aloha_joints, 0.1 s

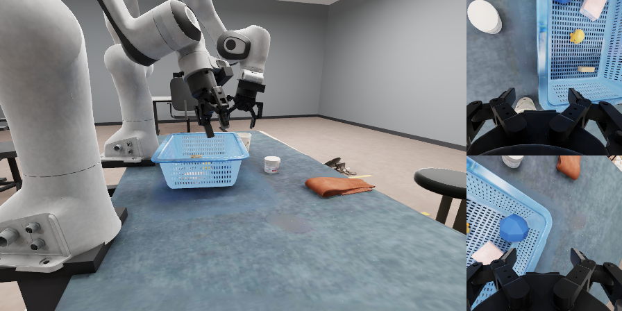R joints 30 -19 20 -162 -28 135 -2, 277 -46 168, 27 -34 -90, 39 -82 43, 85. L joints -3 -4 -4 -150 -2 133 41, 374 201 141, -21 1 -98, -98 3 21, 85. Camera 240 -663 294, 12 95 -30, 99 -13 0
[-0.057, -0.075, -0.065, -2.610, -0.038, 2.323, 0.721, 1.00, 0.526, -0.340, 0.353, -2.822, -0.481, 2.358, -0.034, 1.00]

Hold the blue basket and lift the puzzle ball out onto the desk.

[-0.057, -0.085, -0.066, -2.618, -0.039, 2.324, 0.721, 1.00, 0.522, -0.195, 0.422, -2.764, -0.593, 2.376, 0.014, 1.00]
